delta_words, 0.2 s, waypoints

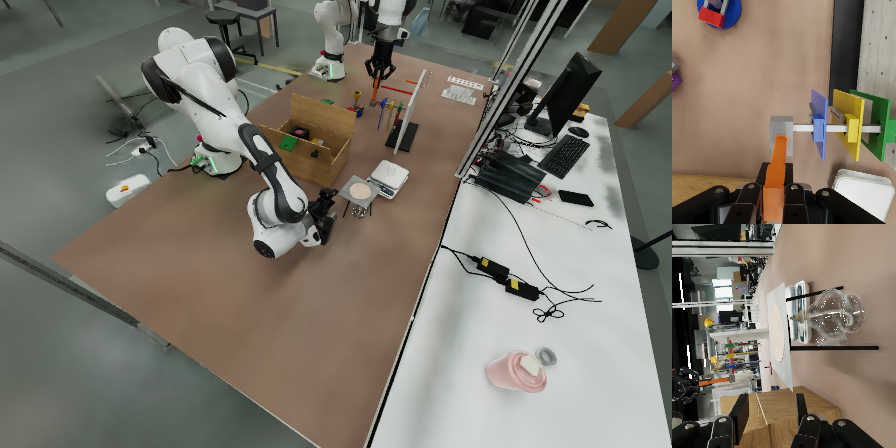R 38 717 645, 53 27 80, -18 96 -20, 45. L 216 570 1184, -3 100 -6, 93 0 -37, 15. Camera 868, 5 81 59, 100 -7 0

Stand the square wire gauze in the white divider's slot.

R right 8 up 8 near 2 tipright 3 close 1 L down 3 near 1 tipaway 0 close 15
